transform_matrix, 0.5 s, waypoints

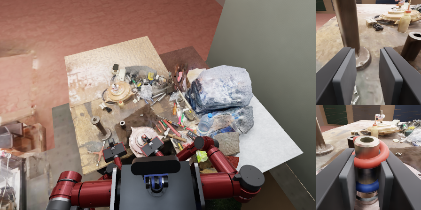R 385 73 120, 80 57 -19, 58 -82 1, 15. L 375 313 108, 88 36 -30, 38 -93 0, 21. Camera -87 0 1315, 53 -3 -85, -6 -100 0
right matrix: 0.153 0.578 0.801 0.385 0.116 -0.816 0.567 0.073 0.981 0.006 -0.192 0.120; gripper: 0.015
left matrix: 0.282 0.375 0.883 0.375 0.115 -0.927 0.357 0.313 0.953 0.001 -0.304 0.108; gripper: 0.021

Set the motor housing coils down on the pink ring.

right matrix: 0.153 0.579 0.801 0.386 0.116 -0.816 0.567 0.075 0.981 0.007 -0.192 0.119; gripper: 0.000
left matrix: 0.276 0.375 0.885 0.375 0.105 -0.927 0.360 0.313 0.956 -0.007 -0.295 0.108
